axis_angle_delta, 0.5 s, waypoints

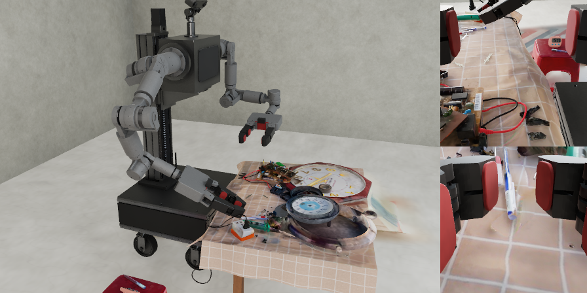R 489 -423 50, 86 21 -47, 24 -97 1, 44. L 384 53 184, 0 -98 -17, -100 1 -6, 106. Base. Camera 950 -1815 861, -35 87 -34, 93 37 0

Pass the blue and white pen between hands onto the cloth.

right position: 1.1 0.6 -2.3; rotation: 0.18 -0.18 0.97 1.0; gripper: 3.8
left position: 0.0 0.0 0.0; rotation: 0.79 0.48 0.39 0.1; gripper: 10.6
base: 0.0 0.0 0.0
